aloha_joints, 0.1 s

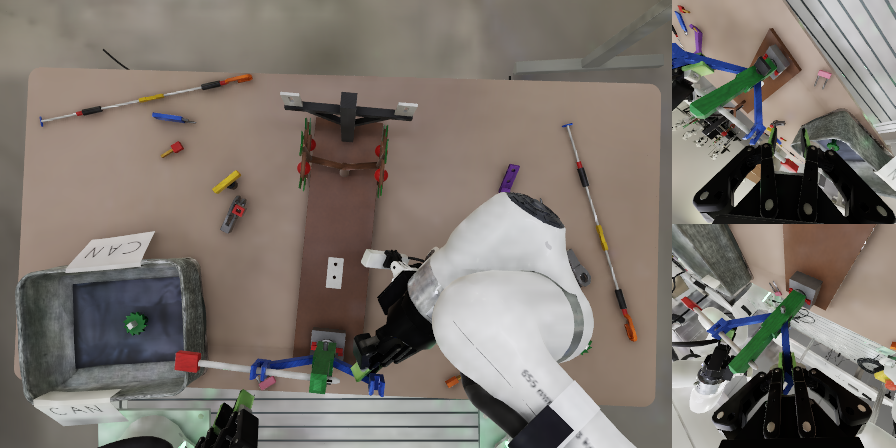R joints 33 -4 -3 -130 50 94 2, 255 -34 179, -66 52 -55, -7 -77 -64, 14. L joints -47 -65 -20 -169 9 128 76, 208 155 193, 53 -9 -84, -56 71 -43, 43. Camera 455 -8 852, 2 2 -100, -1 -100 -2
[-0.818, -1.137, -0.347, -2.958, 0.156, 2.229, 1.320, 0.49, 0.573, -0.075, -0.049, -2.272, 0.880, 1.641, 0.034, 0.16]

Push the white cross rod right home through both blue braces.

[-0.807, -1.185, -0.213, -2.940, 0.110, 2.161, 1.352, 0.49, 0.573, -0.075, -0.049, -2.272, 0.880, 1.640, 0.034, 0.00]
